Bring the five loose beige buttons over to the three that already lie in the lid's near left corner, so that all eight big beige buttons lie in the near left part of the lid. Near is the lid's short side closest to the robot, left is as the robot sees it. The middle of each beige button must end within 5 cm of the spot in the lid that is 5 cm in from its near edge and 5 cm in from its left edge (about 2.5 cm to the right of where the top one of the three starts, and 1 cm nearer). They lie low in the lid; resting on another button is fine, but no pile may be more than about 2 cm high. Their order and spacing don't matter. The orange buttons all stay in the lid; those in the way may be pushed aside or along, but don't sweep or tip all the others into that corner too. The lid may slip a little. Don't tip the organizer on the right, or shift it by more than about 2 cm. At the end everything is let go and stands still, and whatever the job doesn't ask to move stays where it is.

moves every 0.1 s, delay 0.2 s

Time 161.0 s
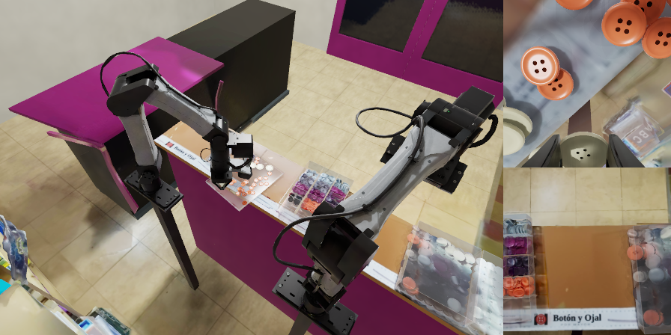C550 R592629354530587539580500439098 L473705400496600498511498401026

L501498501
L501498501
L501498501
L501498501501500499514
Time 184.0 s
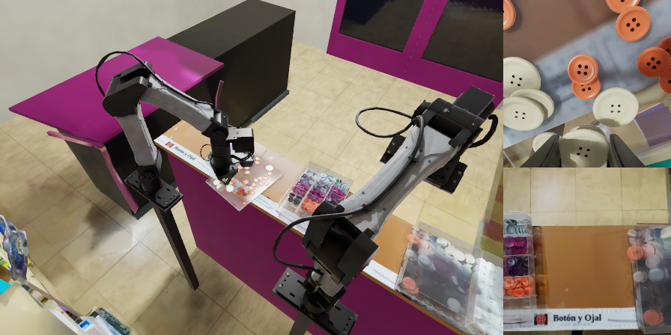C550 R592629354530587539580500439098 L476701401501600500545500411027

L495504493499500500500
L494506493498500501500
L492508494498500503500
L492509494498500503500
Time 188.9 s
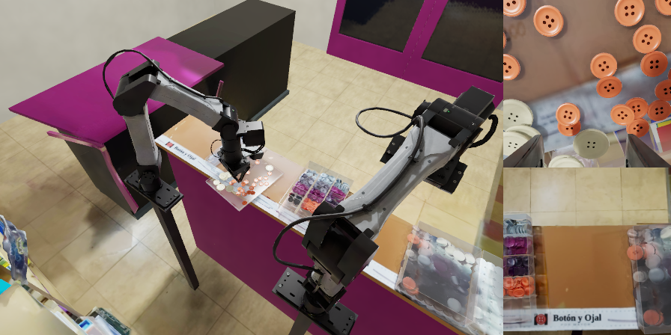C550 R592629354530587539580500439098 L489697406506600500557497418044

L541501526500490501500
L528502519500492501500
L527503520499492501500
L529503521499491501500
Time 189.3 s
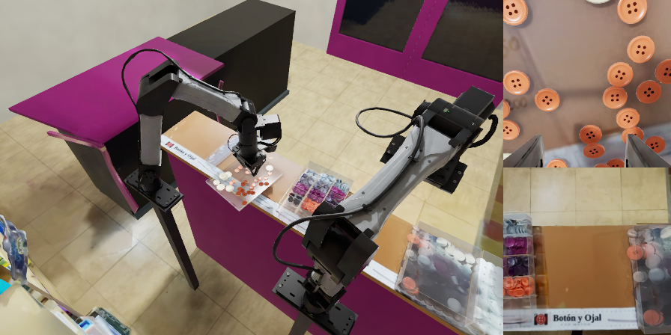C550 R592629354530587539580500439098 L501697412506600500564497423044

L533505523499491500500
L524505517499492501500
L518505514499493502500
L517505514500493501500
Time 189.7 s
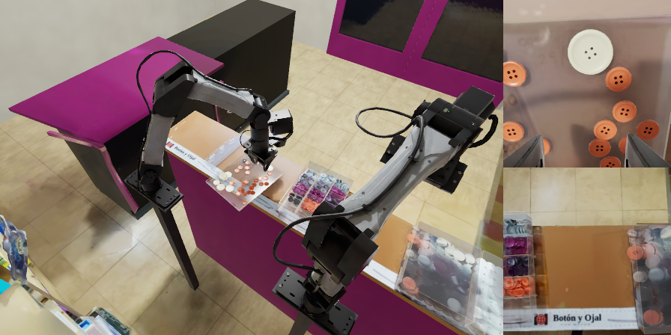C550 R592629354530587539580500439098 L509697416506600500570496428044

L517506515500492501500
L514507514499493501500
L512507513499494501500
L510506511499495502500
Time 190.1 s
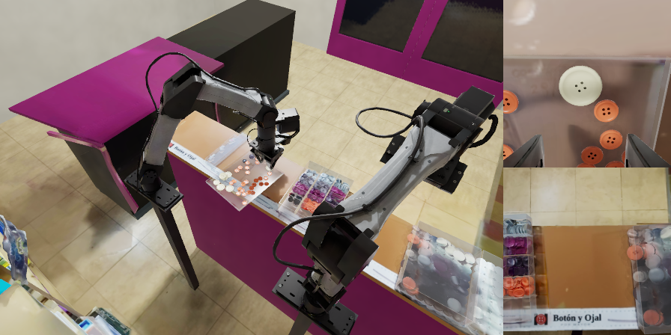C550 R592629354530587539580500439098 L514698418506600501573496432044

L509506510499495502500
L509508510500495501500
L509509510499495501500
L507509510499495502500
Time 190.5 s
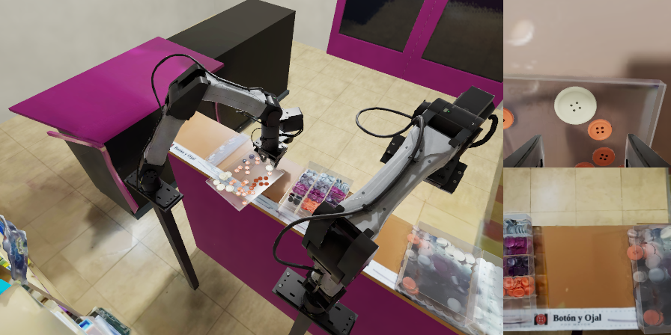C550 R592629354530587539580500439098 L516699420505600500576496435044

L505507509499496502500
L503506508500497501500
L503505507
L501505506
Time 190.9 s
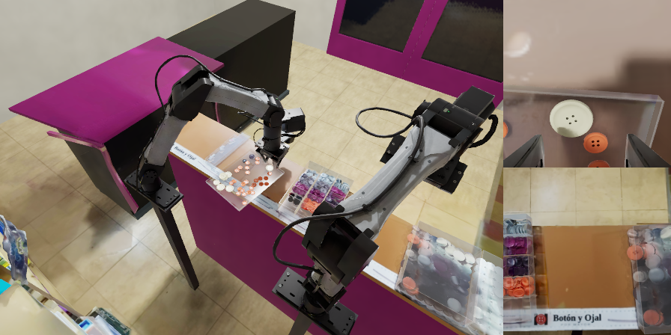C550 R592629354530587539580500439098 L517700420505600500577496437044

L501505506
L501505506
L501505506
L501505506
L501505506
L501504506
L501503505
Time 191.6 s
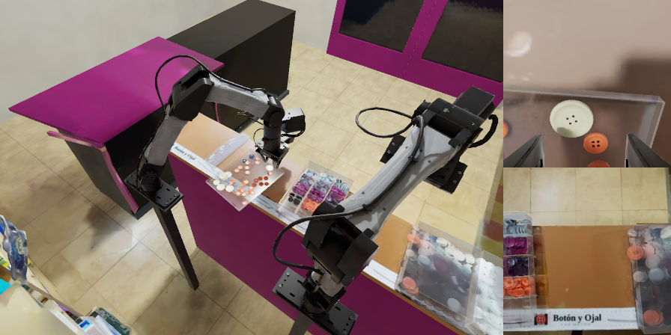C550 R592629354530587539580500439098 L517700421505600500578496437044

L501501503
hold
hold
hold
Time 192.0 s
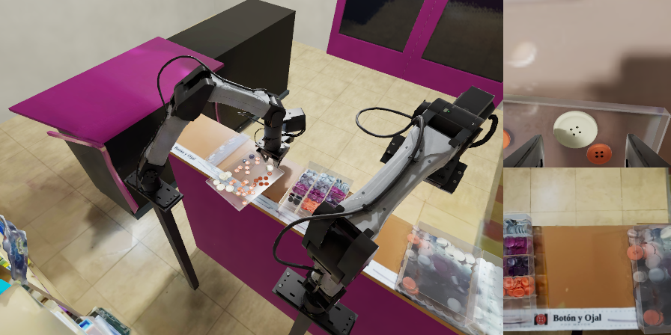C550 R592629354530587539580500439098 L518701422504600500579497438044

L499502500500500502500
L498505500
L497507500499500503500
L496508500499500503500
L496509500499500504500
L496508499500500503500
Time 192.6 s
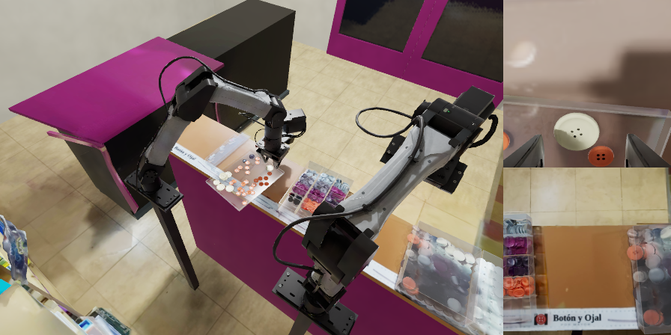C550 R592629354530587539580500439098 L517702422502600500579498438044

L497508499500500503500
L496508499
L496509499500500503500
L495509499500500503500
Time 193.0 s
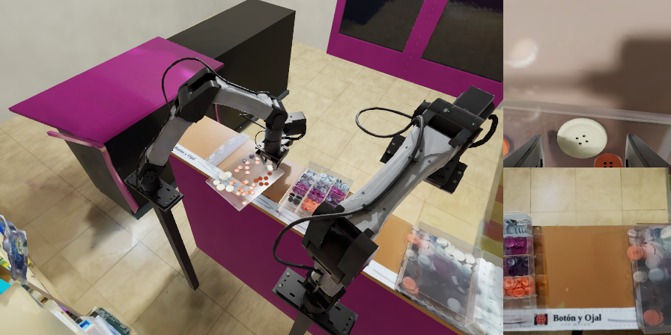C550 R592629354530587539580500439098 L516705422499600499579500439044

L495511499499500503500
L496509499500500503500
L495510499499500503500
L494513499499500504500
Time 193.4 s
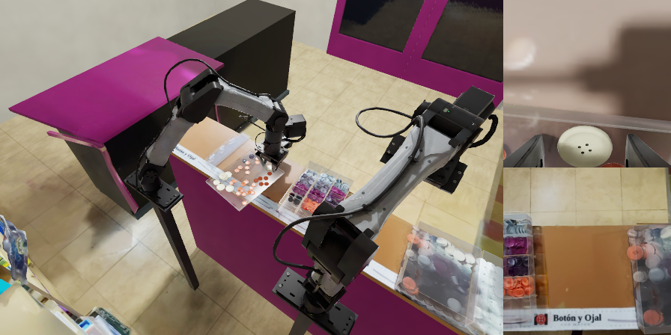C550 R592629354530587539580500439098 L516706422497600499579501439044

L500500500500500500500
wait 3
L500501500500500500495
L500501500500500500495
L499501500500500500492
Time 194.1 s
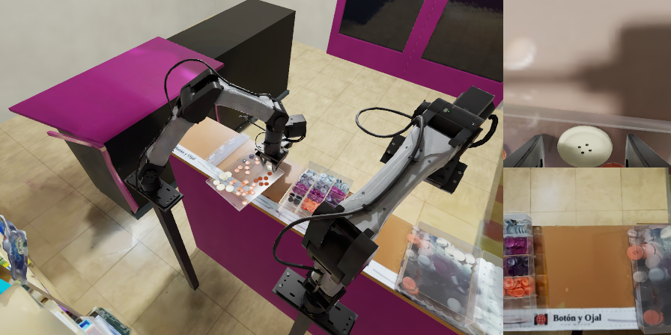C550 R592629354530587539580500439098 L516706422497600499579501439044

L499501500500500500492
L499501500500500500492
L499501500500500500492
L499501500500500500492
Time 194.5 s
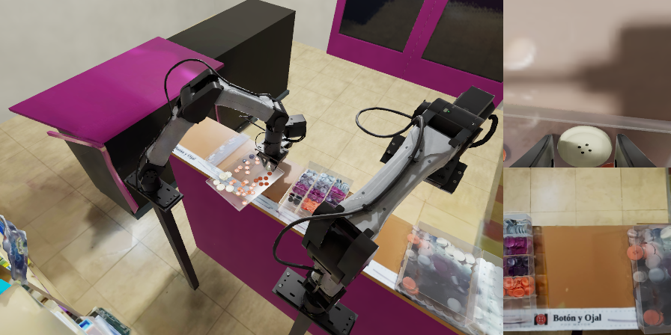C550 R592629354530587539580500439098 L516706422497600499579501439031

L499501500500500500492
L499501500500500500492
L499501500500500501495
L499501500500500501495
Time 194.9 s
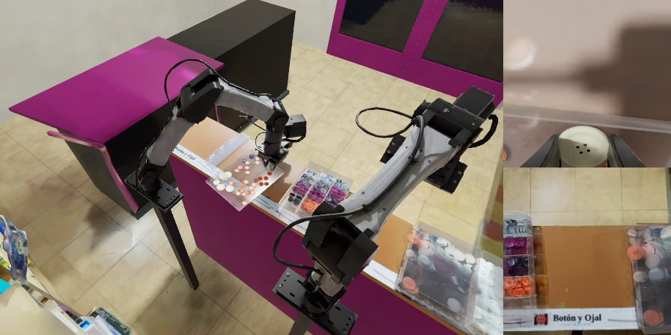C550 R592629354530587539580500439098 L516706422497600499579501439027

L501493500500500498506
L503485501501500496500
L499480498501501496500
L495474495501501496500
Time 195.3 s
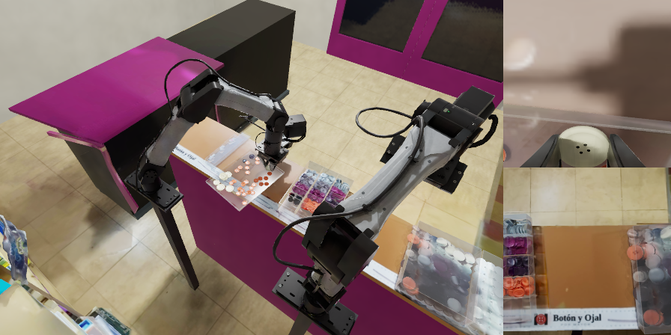C550 R592629354530587539580500439098 L516706422497600499579501439027

L483471487501503496500
L474471479501504496500
L479477482501504497500
L479483478501505497500
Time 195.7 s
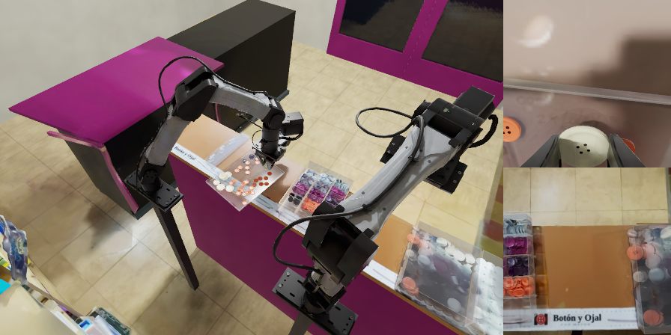C550 R592629354530587539580500439098 L510702420498600499579501438027

L474488475500505497500
L466488471500505498500
L468488471500505497500
L468490470500505496500
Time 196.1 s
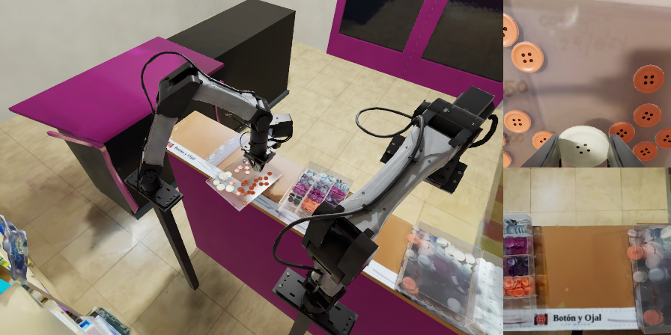C550 R592629354530587539580500439098 L501700414498600499576501435027

L467493471500504497500
L468496473500504498500
L474498476500504497500
L478500480500504498500
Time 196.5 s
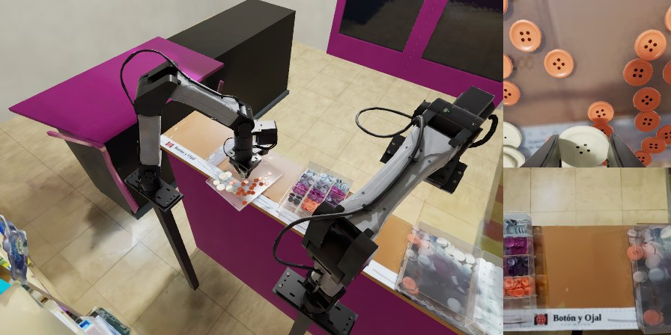C550 R592629354530587539580500439098 L490699405500600499573500431027

L484499485500503498500
L488501488500502498500
L491502490500502498500
L491503491
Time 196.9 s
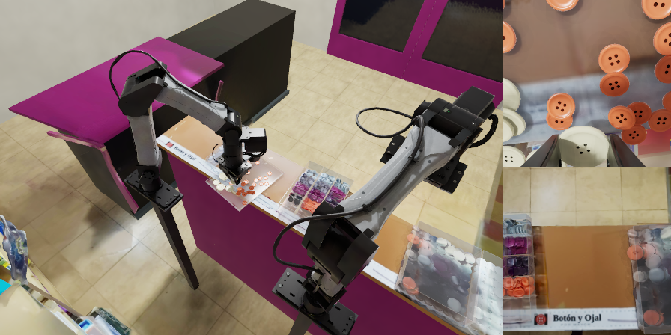C550 R592629354530587539580500439098 L484700401501600499571499429027

L493501493
L494501494
L496501495500502500500
L495502495500502502500
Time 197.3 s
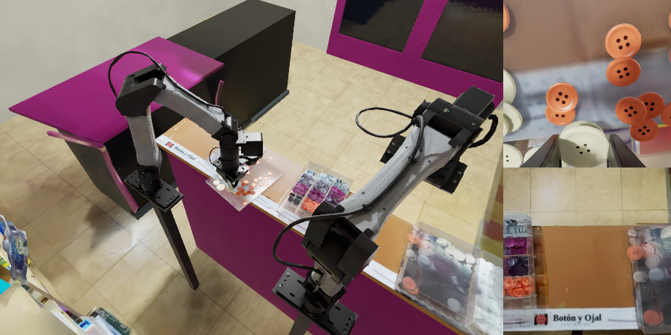C550 R592629354530587539580500439098 L482703400500600499570499429027

L495504495500502503500
L494505495500502503500
L495504496500501503500
L495502496
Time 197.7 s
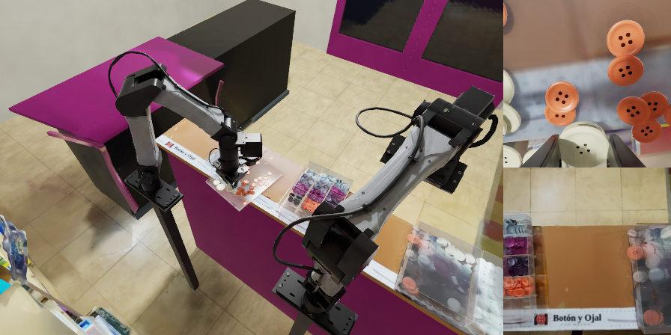C550 R592629354530587539580500439098 L482703400500600499570500429027

L496502496
L496502496
L496502496
L496501496
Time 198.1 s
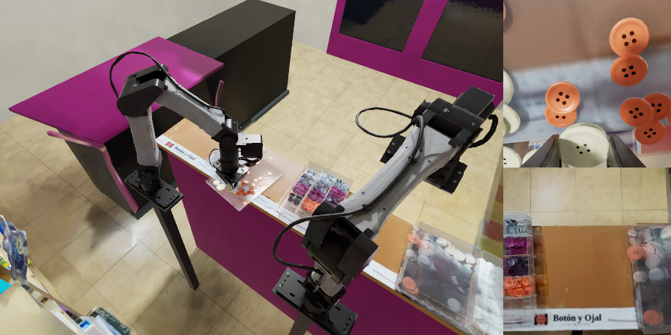C550 R592629354530587539580500439098 L482704400499600499571500429027

L496501496
L496501497
L496501498
L496501498
L497501498
L497501498
L497501498
L497501499
L497501499
L498501499
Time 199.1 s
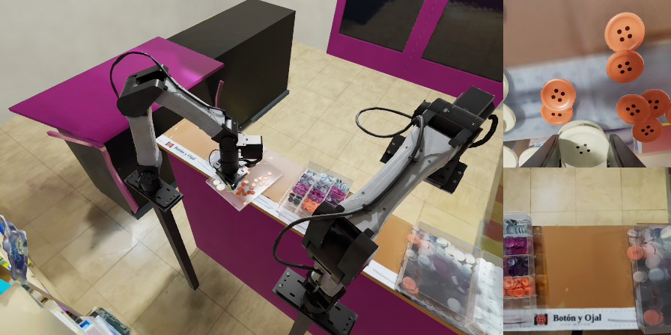C550 R592629354530587539580500439098 L481704399498600499570501428027

L498501499
L498501499
L498501499
L498501500
L498501500
L498501500
L498501500
L498501500
L498501500
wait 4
L499500500500501500514
L499500500500501500510
L500500500500501500505
hold
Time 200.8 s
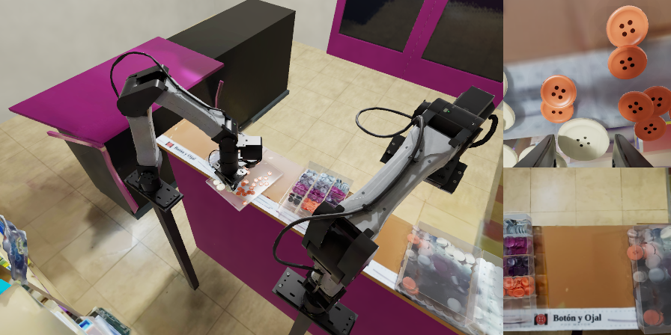C550 R592629354530587539580500439098 L481704399498600499570501428038

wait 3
L504491501500500496500
L508483501500500492500
L509468503502500491500
L509455506503500491500
L515444513508500488540
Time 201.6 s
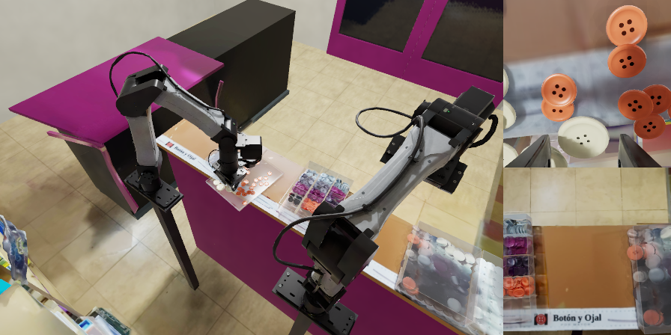C550 R592629354530587539580500439098 L480702399499600499570500428037

L524436519512500483540
L524431525515500482539
L523430529517500482521
L521434529515500485510
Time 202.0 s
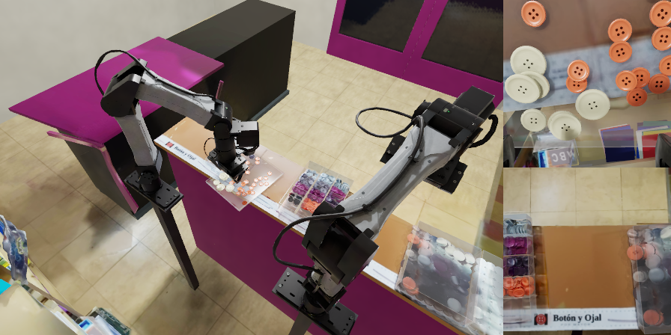C550 R592629354530587539580500439098 L482689402505600506570501429082

L517438528512500487500
L513456520508501490500
L509471514505500492500
L505482508503500494500
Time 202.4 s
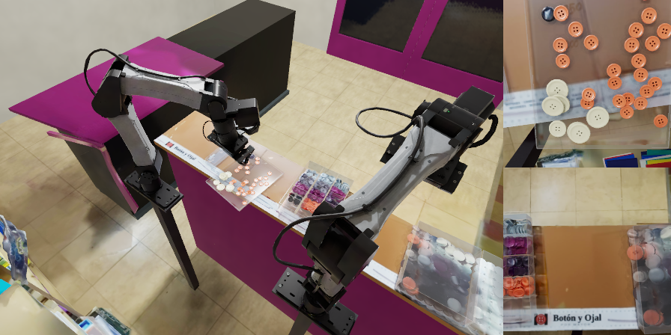C550 R592629354530587539580500439098 L487671409516597519570502428097

L505484507502500495500
L505484507502500494500
L506484506502500494500
L506484506502500494500
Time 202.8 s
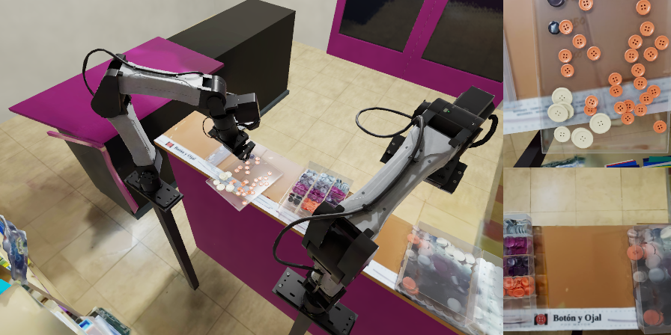C550 R592629354530587539580500439098 L487670409516597520569503428097

L506484506502500494500
L506484506502500494500
L506484506502499494500
L506484506501499494500
L506484505501499494500
L506484505501500494500
L506484505501500494500
L506484505501499494500
L506484505501499494500
L506484505501499494500
L506484505501499494500
L506484505501499494500
L504486504501500495500
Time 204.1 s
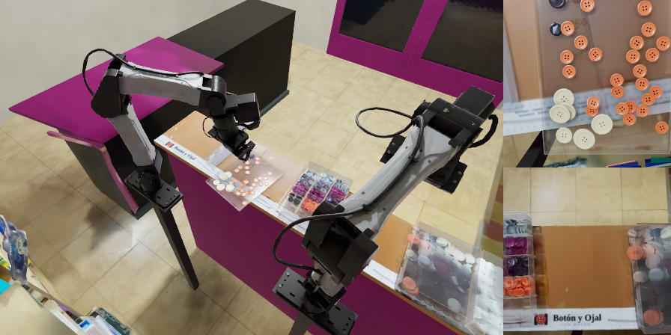C550 R592629354530587539580500439098 L487670409516596521569504428097

L502491503501500497500
L501496502
L500498501
L500498501
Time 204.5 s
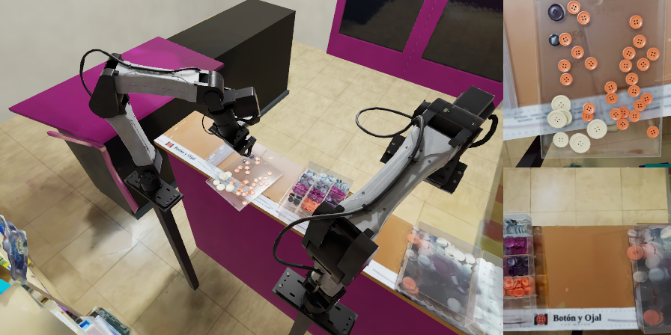C550 R592629354530587539580500439098 L488667410520596521569501428097

L501498501
L501498501
L501499501
hold
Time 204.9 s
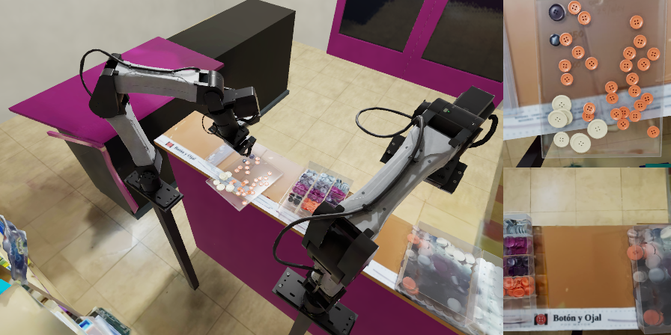C550 R592629354530587539580500439098 L488667410520596521569501428097

hold
hold
hold
hold
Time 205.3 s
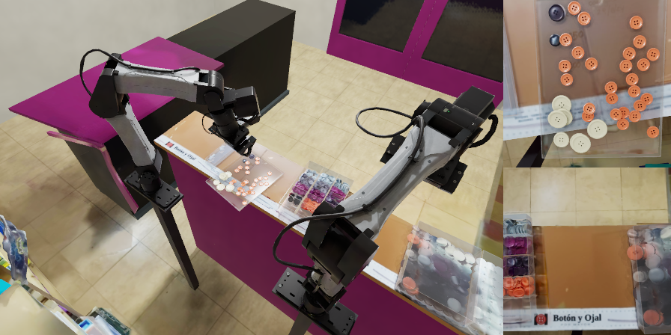C550 R592629354530587539580500439098 L488667410520596521569501428097

hold
hold
hold
hold
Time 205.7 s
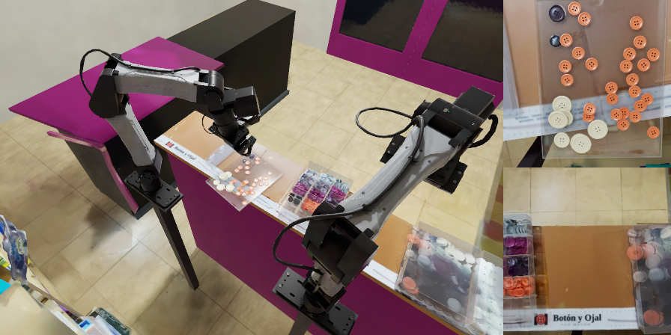C550 R592629354530587539580500439098 L488667410521595522569501428097

hold
hold
hold
hold
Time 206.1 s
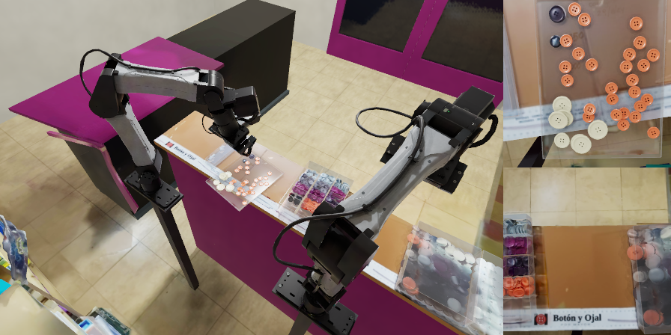C550 R592629354530587539580500439098 L488666411521595522569501428097

done
